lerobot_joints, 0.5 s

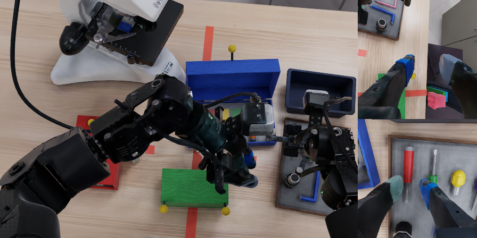R joints 20 26 -24 63 34 -10 -53, 333 -212 31, 33 -1 -94, -2 -100 0, 23. L joints -42 -18 55 90 -77 -26 74, 209 -88 211, -28 -69 -66, -91 -3 42, 29. Camera 37 13 890, 35 3 -94, 9 -100 0
{"right_j1.pos": 19.9, "right_j2.pos": 25.8, "right_j3.pos": -24.4, "right_j4.pos": 63.2, "right_j5.pos": 34.3, "right_j6.pos": -10.1, "right_j7.pos": -53.1, "right_grip.pos": 25, "left_j1.pos": -42.2, "left_j2.pos": -17.6, "left_j3.pos": 54.8, "left_j4.pos": 90.2, "left_j5.pos": -76.8, "left_j6.pos": -25.7, "left_j7.pos": 73.8, "left_grip.pos": 32}

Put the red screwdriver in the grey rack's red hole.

{"right_j1.pos": 21.7, "right_j2.pos": 24.0, "right_j3.pos": -25.7, "right_j4.pos": 57.3, "right_j5.pos": 33.9, "right_j6.pos": -7.2, "right_j7.pos": -49.3, "right_grip.pos": 24, "left_j1.pos": -42.2, "left_j2.pos": -17.6, "left_j3.pos": 54.8, "left_j4.pos": 90.2, "left_j5.pos": -76.8, "left_j6.pos": -25.7, "left_j7.pos": 73.8, "left_grip.pos": 31}
